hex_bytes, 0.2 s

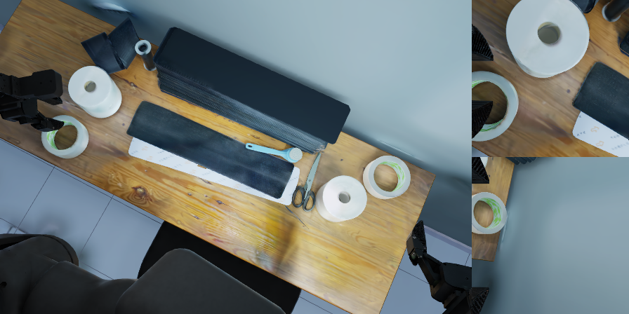R 410 871 33, 18 59 79, 97 0 -22, 105. L -427 1012 306, 21 97 8, 14 5 -99, 45. Camera 1133, 0 98 19, 100 0 0

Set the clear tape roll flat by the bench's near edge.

8008008008008008000007BC7D78467DB7B3852992
